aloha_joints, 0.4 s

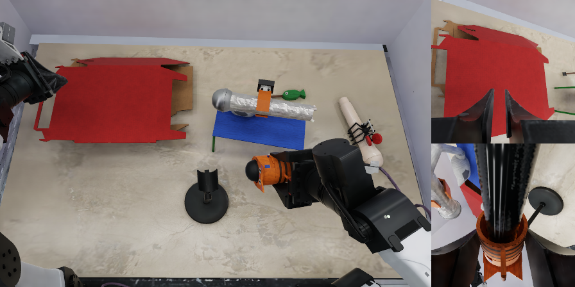R joints 28 57 57 -49 5 109, 250 -141 213, 60 24 -77, -78 -6 -62, 60. L joints 17 94 75 -13 29 -14, 462 357 214, 86 -24 -46, -2 -90 44, 13. Camera 13 10 862, 41 -3 -91, 0 -100 3
[0.299, 1.632, 1.304, -0.228, 0.505, -0.244, 0.15, 0.496, 1.001, 0.992, -0.862, 0.089, 1.903, 0.70]

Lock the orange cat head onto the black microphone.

[0.350, 1.759, 1.378, -0.232, 0.332, -0.180, 0.14, 0.444, 1.031, 0.981, -1.025, 0.051, 1.825, 0.47]
